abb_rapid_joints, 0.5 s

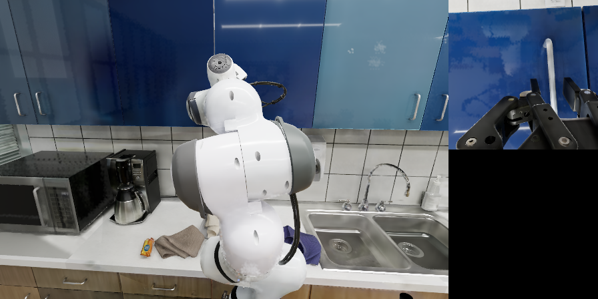R joints -6 -38 14 -129 -5 157 12, 538 91 681, 91 -1 -42, 2 100 1, 33. Camera -463 37 781, 95 6 -29, 7 -100 0
MoveAbsJ [-5.9,-37.7,13.6,-129.3,-4.5,157.2,11.9], vmax, fine, tool0;
g_MoveTo 33.4;

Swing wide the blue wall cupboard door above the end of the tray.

MoveAbsJ [-2.1,-42.3,10.6,-132.2,-3.2,155.2,8.5], vmax, fine, tool0;
g_MoveTo 0.1;
